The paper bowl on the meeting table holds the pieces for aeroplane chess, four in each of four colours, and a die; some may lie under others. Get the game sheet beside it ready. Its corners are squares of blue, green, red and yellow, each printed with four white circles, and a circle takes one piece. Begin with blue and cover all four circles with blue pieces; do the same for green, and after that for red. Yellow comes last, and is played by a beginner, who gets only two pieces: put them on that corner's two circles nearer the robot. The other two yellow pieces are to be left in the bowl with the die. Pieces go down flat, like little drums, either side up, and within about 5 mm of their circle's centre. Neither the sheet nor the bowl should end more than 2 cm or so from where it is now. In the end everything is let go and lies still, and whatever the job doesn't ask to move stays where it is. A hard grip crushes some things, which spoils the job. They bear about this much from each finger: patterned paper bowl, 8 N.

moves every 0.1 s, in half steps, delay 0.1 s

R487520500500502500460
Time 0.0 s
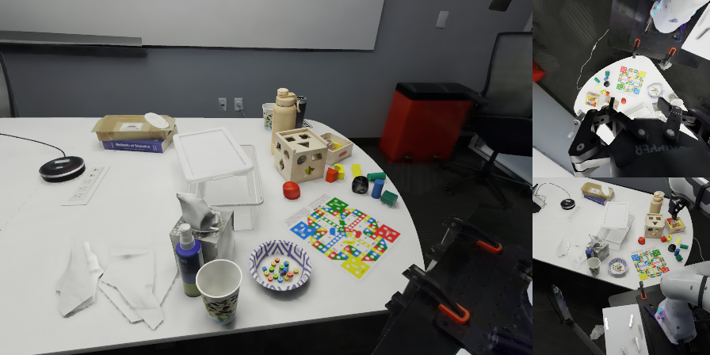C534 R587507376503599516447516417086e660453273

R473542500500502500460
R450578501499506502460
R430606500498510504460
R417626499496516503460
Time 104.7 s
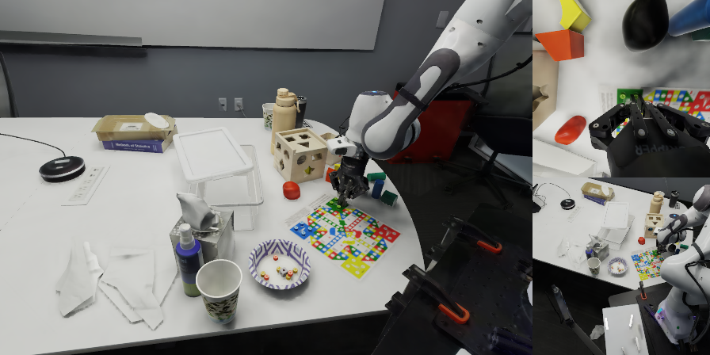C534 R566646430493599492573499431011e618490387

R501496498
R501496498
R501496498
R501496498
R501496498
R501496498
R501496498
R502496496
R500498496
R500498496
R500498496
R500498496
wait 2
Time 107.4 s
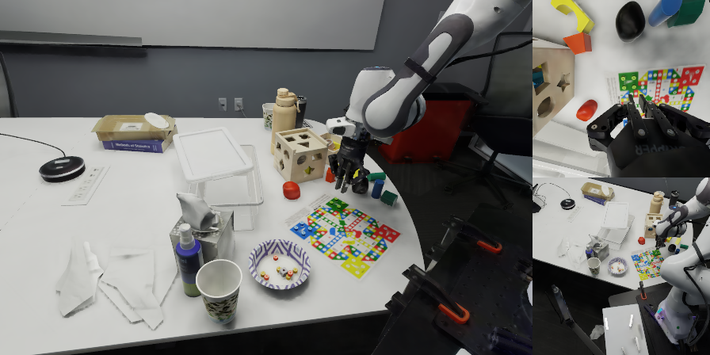C534 R559628424493599492556497418018e614475379

R415488399500606487500
R414498405502612488500
R413500412504614488500
R415500417506614489500
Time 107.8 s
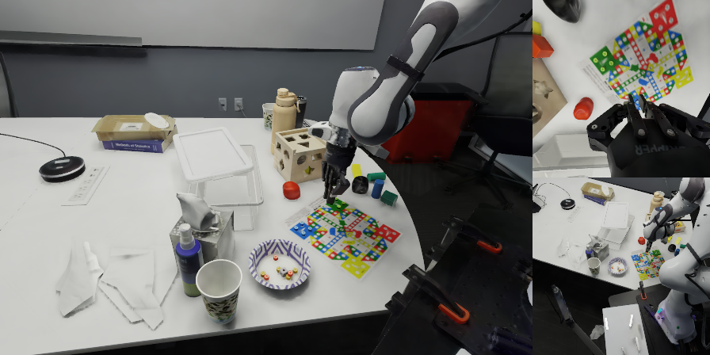C534 R546628407496600492506492400018e598469371

R416500420507614490500
R414500419507614490500
R412500418508616493500
R412502418508616493500
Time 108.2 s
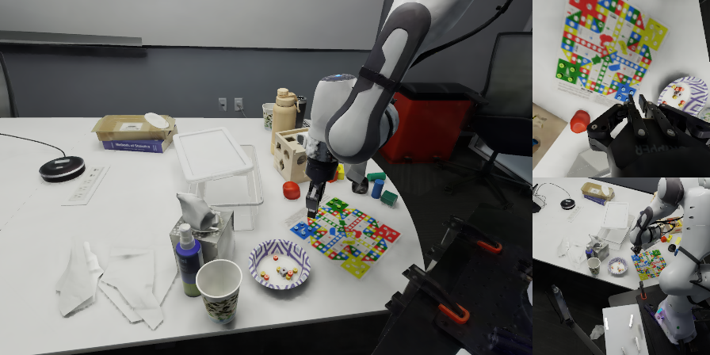C534 R532628392498600495450495414018e581467360

R412504418507610495500
R412504418507606495500
R416522424506584497500
R416540431507564499500
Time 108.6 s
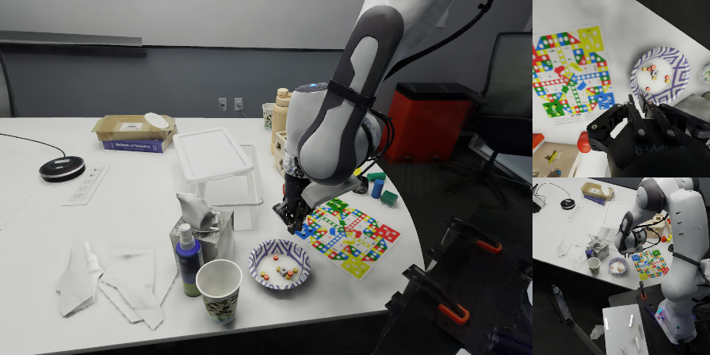C534 R520628377500600497413499451018e568467347

R437568460505540498500
R458596489504524500500
R476602512504512500500
R483598525504508500500
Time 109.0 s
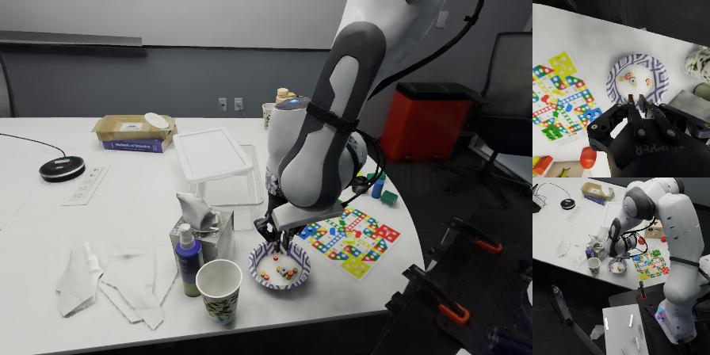C534 R514635369501600498406500465018e561471341

R483574523504506502500
R479550518
R477532513
R478522511
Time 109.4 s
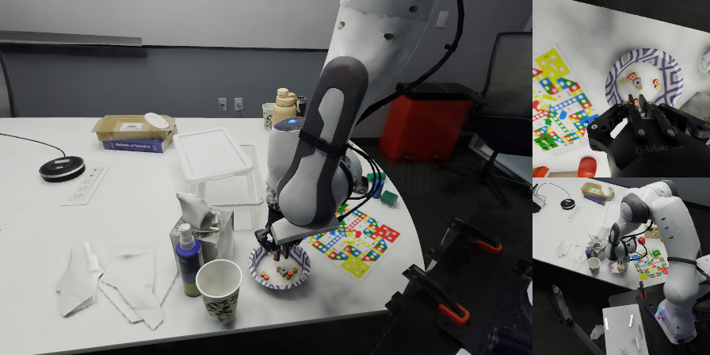C534 R515641370501600499406501466018e558478343

R481520510
R485520508
R491518504
R496512503
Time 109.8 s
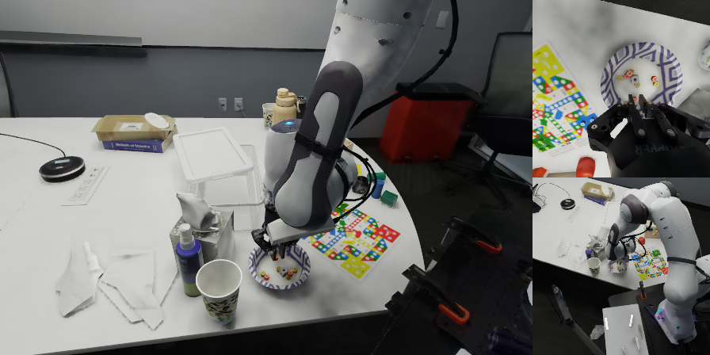C534 R512643372500600500405500468018e557480343

R497504501
hold
R501494498
R501494498
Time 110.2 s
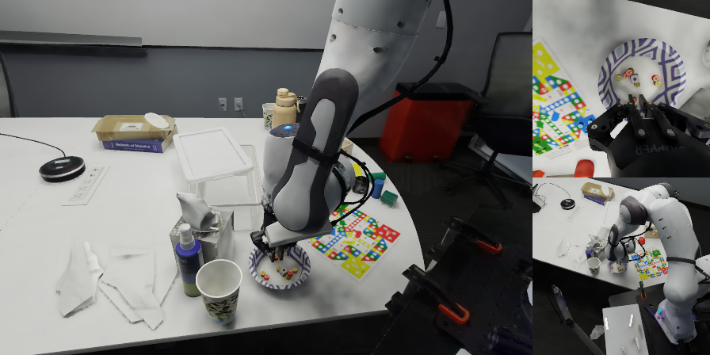C534 R512645372500600500405500468018e556481344

R502494496
R502494496
R504494497
R503494499
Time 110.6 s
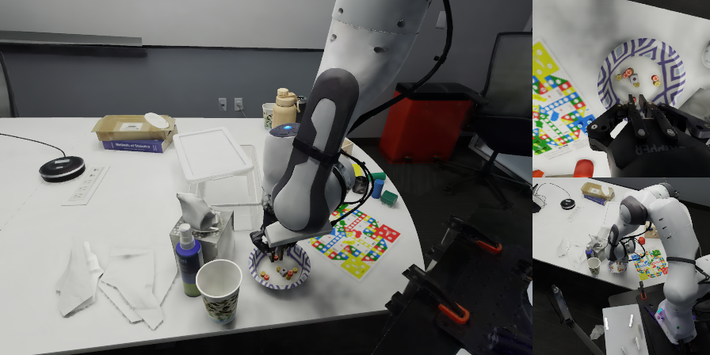C534 R512645372500600500405500468018e556481344

R503494499
R503494499
R504494497
R504496497
R504496497
R505498496
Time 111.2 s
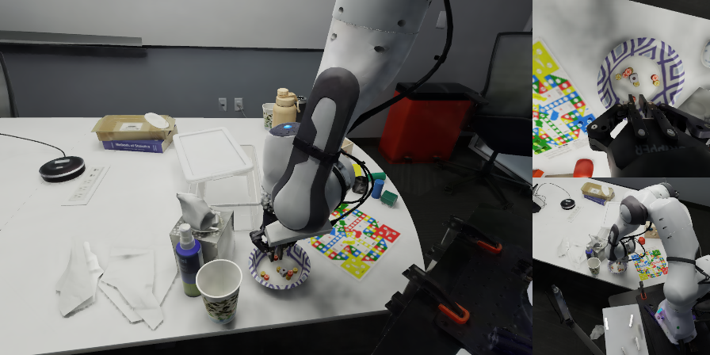C534 R511644372499600500405499467018e557481344

R506498497
R505498498
hold
hold
hold
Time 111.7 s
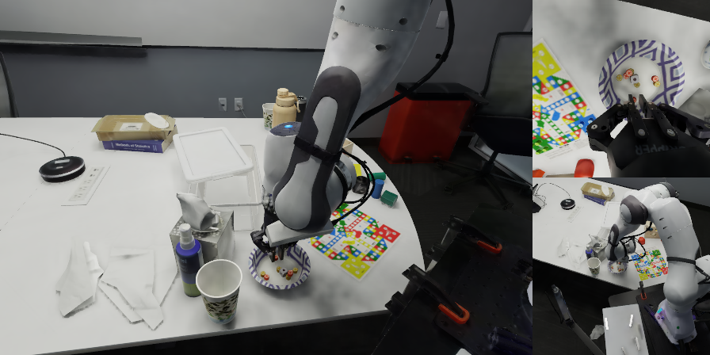C534 R512644372500600500405500468018e557481344

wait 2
R497506501
R497510501
R497514501
R500518500
R500518500
R500518500
R498518499
R497518501
R497516501
R494512503
